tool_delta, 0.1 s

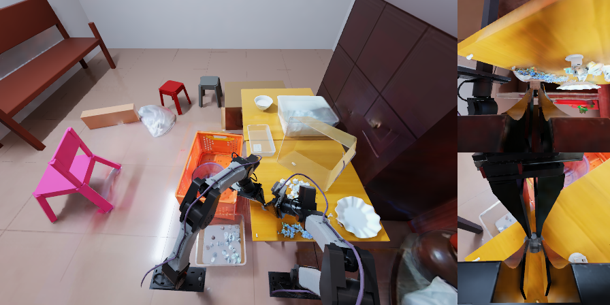R 165 800 329, -75 45 48, 57 9 82, 15. L 140 799 345, 39 88 -27, 54 2 84, 6. Camera 1371, -1 78 63, 100 1 0

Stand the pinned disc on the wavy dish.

R500500500500500500485 L491500492497498501494
